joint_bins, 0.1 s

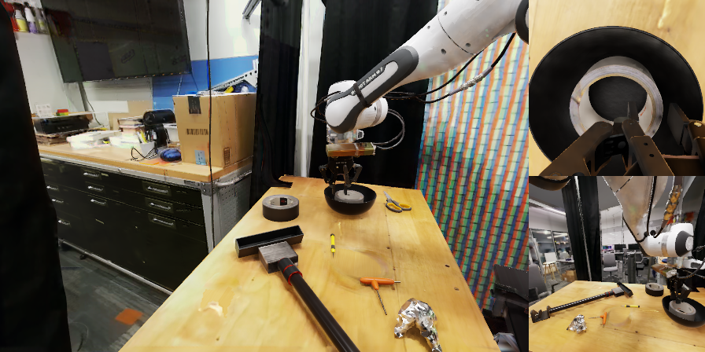R joints -4 37 -17 -93 11 127 35, 649 -218 75, -2 0 -100, 87 50 -2, 35. Camera 385 609 420, 54 -78 -32, -83 -55 -4

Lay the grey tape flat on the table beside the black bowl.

128 129 128 128 128 129 128 100
